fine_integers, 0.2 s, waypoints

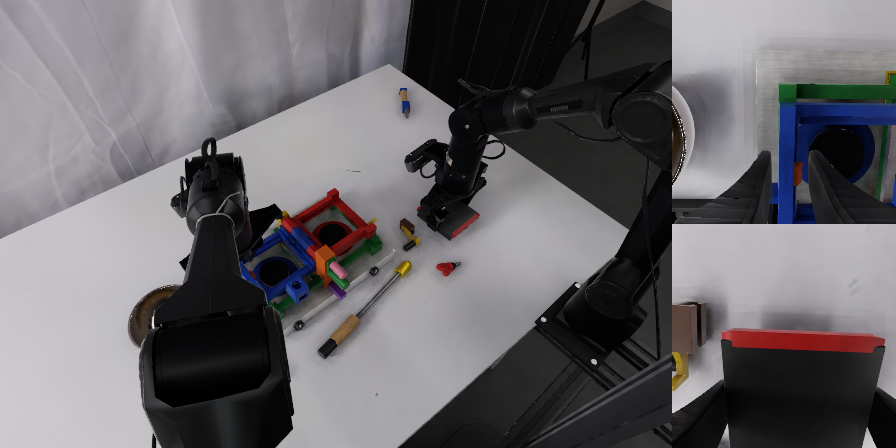R 295 -269 40, -3 1 -100, 7 -100 -1, 84. L 401 123 108, 15 -2 -99, 4 -100 3, 22. Camera 0 227 697, 49 -37 -79, -60 -80 0
29481,-26915,3985,-31297,-1169,494,8393,40084,12256,10782,31097,661,2388,2249

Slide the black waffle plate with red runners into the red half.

29721,-27021,4668,-31326,-1024,308,6977,40110,12254,10773,31096,661,2394,2165
